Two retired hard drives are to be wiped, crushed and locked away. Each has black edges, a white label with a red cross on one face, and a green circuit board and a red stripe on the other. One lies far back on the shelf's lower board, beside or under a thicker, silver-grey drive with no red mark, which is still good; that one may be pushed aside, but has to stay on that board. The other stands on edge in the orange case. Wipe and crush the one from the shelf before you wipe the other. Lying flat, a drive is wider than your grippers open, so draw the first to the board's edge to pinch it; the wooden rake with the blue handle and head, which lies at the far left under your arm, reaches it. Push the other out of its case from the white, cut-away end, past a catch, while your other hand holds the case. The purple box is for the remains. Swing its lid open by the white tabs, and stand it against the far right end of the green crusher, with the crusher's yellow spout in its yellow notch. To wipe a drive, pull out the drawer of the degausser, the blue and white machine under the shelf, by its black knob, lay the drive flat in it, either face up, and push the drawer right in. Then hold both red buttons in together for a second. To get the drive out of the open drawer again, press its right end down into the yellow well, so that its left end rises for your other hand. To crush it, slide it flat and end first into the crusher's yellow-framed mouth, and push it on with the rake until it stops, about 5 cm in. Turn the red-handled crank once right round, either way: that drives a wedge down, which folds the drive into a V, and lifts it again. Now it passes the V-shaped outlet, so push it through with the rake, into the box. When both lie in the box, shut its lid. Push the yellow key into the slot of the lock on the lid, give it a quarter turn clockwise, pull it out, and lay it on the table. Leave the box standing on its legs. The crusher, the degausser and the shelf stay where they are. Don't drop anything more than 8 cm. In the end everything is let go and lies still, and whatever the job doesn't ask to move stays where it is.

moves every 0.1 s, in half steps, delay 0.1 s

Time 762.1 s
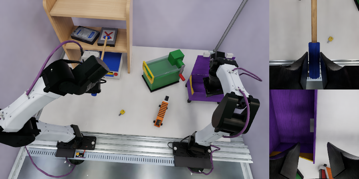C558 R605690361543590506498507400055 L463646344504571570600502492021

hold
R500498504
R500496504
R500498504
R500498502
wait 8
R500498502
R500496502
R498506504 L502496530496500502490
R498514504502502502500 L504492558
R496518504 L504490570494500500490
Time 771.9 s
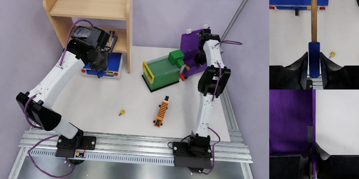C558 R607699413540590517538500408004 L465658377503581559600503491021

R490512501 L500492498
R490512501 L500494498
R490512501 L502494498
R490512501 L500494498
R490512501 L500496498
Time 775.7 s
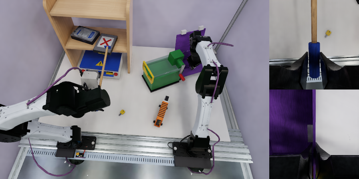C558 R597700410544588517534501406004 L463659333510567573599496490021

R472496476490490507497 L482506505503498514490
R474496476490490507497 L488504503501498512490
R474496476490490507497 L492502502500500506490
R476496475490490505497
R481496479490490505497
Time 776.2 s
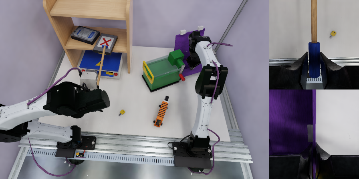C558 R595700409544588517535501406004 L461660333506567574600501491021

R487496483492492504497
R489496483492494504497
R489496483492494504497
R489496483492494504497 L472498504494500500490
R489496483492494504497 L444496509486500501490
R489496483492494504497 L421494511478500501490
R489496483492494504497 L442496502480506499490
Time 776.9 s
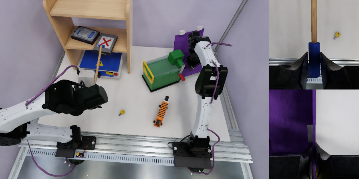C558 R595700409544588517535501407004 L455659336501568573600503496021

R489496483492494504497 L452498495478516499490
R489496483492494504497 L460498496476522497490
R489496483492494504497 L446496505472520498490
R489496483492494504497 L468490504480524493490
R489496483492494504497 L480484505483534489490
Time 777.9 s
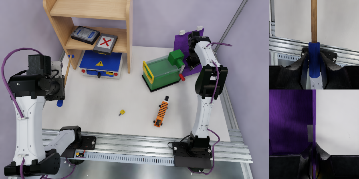C558 R595700409544588517535501407004 L423659337491587549600507506021

R489496483492494504497 L465432520515524489490
R489496483492494504497 L449446523521518491490
R489496483492494504497 L447470525526520492490
R489496483492494504497 L444488527530520492490
R489496483492494504497 L472486530530522494490
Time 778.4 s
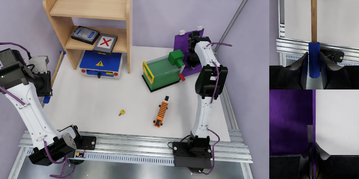C558 R595700409544588517535501407004 L410654337492586550600505507021

R491496481492492504497 L484514537528524494490
R493496478492490502497 L493540543528524494490
R495496476492488502497 L486562541528518494490
R496494474492488502497 L486564539528514498490
R498494472490486501497 L490558541530514504490
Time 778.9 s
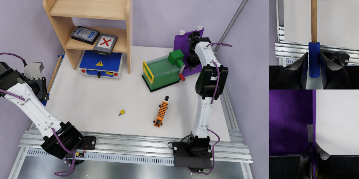C558 R595700409544588519537502407004 L404664337498585552600500505021

R500494470490488501497 L495560542528514504490
R500494470488490501497 L494534540528512504490
R500494470488494501497 L492536541526510502490
R500494470488494501497 L492542541526508502490
R500494470488494501497 L496562538526508500490
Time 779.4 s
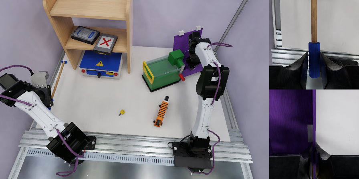C558 R595700409543587522540503408004 L402678337498584555600501502021

R500494470488494501497 L498542536524508501490
R498496470486494501497 L494538538526508502490
R498496470486494503497 L491540543526508504490
R498498470486494503497 L494554538526508502490
R496498472486494501497 L496540536524508501490
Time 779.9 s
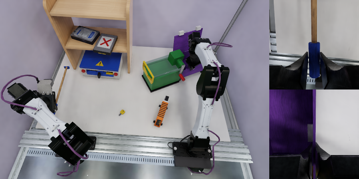C558 R595700409544587522540503409004 L402693338498583555600501502021

R496498472486494501497 L492526539524508501490
R498498472486494501497 L490516541526508502490
R498498472486494501497 L494520538524508501490
R498498472486494503497 L500518534522508499490
R496498472486494503497 L500512534522508499490
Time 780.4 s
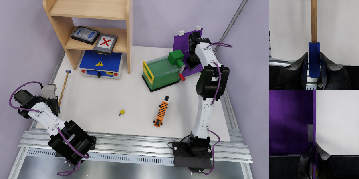C558 R595700409544587522540503409004 L401703338497583556600502503021

R496498472486494501497 L500504536522508499490
R496498472486494501497 L500502534522508499490
R498498472486494501497 L502502534522508499490
R498498472486494501497 L504502532522508499490
R498498472486494501497 L504502532520508497490
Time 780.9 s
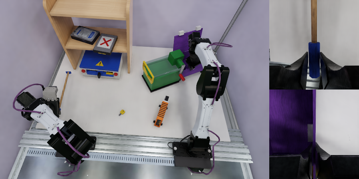C558 R595700409544587522540503409004 L400707338495582557600504503021

R498498472486494501497 L504496532520508497490
R498498472486494501497 L504490532520508497490
R498498472486494501497 L506486530520508497490
R496498470486494503497 L508486530520508495490
R496498472486494503497 L508486530520508495490
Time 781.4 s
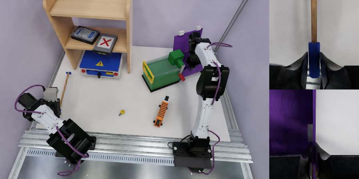C558 R595700409544587522540503409004 L400709339495581558600504503021

R498498472486494501497 L510486529520508495490
R498498472486494501497 L510486525518508495490
R498498472486494501497 L509490521514508495490
R498498472486494503497 L509494515510506495490
R498498472486494503497 L507494510506504498490
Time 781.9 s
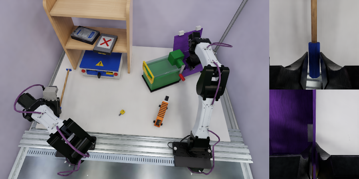C558 R595700409544587522540503409004 L400708341497578563600503501021

R496498472486494501497 L504496504
R496498472486494501497 L504500500
R498498472486494501497
R498498472486494503497
R498498470486494503497
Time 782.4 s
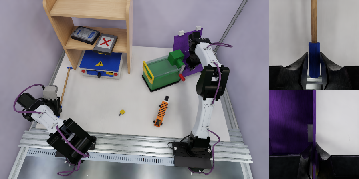C558 R595700409544587522540503409004 L401707343499576565600502500021

R496498472486494501497 L502520496
R496498472486494501497 L504540496496500498490
R498498472486494501497 L504556496
R498498472486494503497 L500556498
R498498474486496501497 L492542502
R501498478484496499497 L486530507502500508490
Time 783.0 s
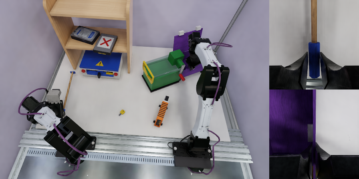C558 R595700409544587522540503409004 L403716341502578563600498499021

R501498482482498499497 L483520509502500508490
R503498484480498497497 L483518509502500508490
R503500490482500497497 L486520505500500506490
R504504494482500497497 L490522503500500506490
R504504492486500497497 L490514503500500506490
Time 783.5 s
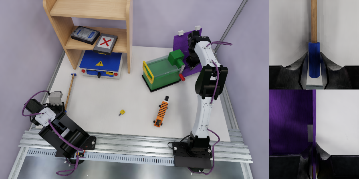C558 R595699409544588518540498408004 L403721341502578563600498499021

R504504492488500497497 L490508503500500506490
R505504490492498498497 L492504500500500504540
R505504488492498498497 L494502498498498504540
R505504486492498498497 L496502498498498504540
R507506484492498498497 L498502498498500502516
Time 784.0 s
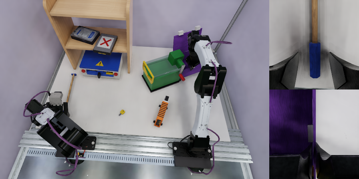C558 R595699409544588516540496408005 L402722342501577564600500499059

R509504481492498498497 L498502496498498502512
R509504479492498498497 L498502496498498502507
R509504479490498497497 L500472500
R509504479490498497497 L502442504
R509504479490498497497 L506414508
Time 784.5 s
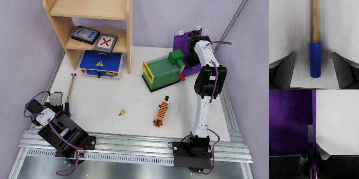C558 R595699409544588516540497408004 L402722342500577564600501499073

R509504479490498499497 L504422508
R509504479490498499497 L526448524498500494495
R509504479490498499497 L550480537497500490495
R509504479490498499497 L566486556497500490500
R509504479490498499497 L541482548502494494500
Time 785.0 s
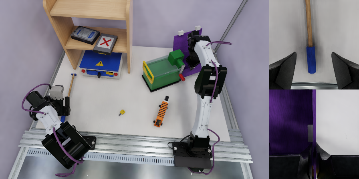C558 R595699409544588516540497408004 L406712347503577564600503493068

R507504480490498499497 L529482554504488498495
R505504480490498499497 L526482563506486498495
R503504480492498498497 L539480578508490500500
R503504480492498498497 L528478568510490499500
R501504480492498498497 L522476573510486501495
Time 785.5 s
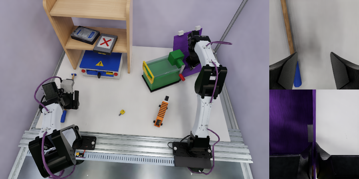C558 R595699409544588517540498408004 L418711356507577564599500488064

R499504478490498499497 L523468581514486501495
R497504478492498500497 L534460596518490503500
R497504478492498500497 L525458587518490503500
R495504478492498500497 L523456589518488503495
R493504478490498501497 L528456592518488501495
